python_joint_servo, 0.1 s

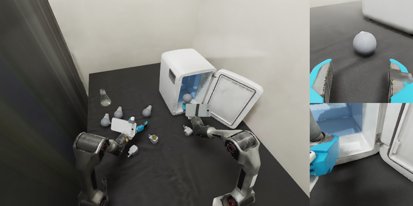R joints 5 112 -57 37 -37 116, 583 -187 92, 95 -3 -31, -4 -100 -3, 35. L joints 57 109 -32 7 -55 133, 470 148 52, 89 -36 -29, -37 -93 0, 85. Camera -130 76 869, 68 -3 -73, -2 -100 3
right.servo_j([0.087, 1.948, -0.993, 0.649, -0.654, 2.022])
right.gripper.move(0.035)
left.servo_j([0.994, 1.905, -0.555, 0.116, -0.962, 2.317])
left.gripper.move(0.085)

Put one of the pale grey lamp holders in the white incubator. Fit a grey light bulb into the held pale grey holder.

right.servo_j([0.024, 2.088, -1.209, 0.659, -0.558, 1.954])
right.gripper.move(0.000)
left.gripper.move(0.086)
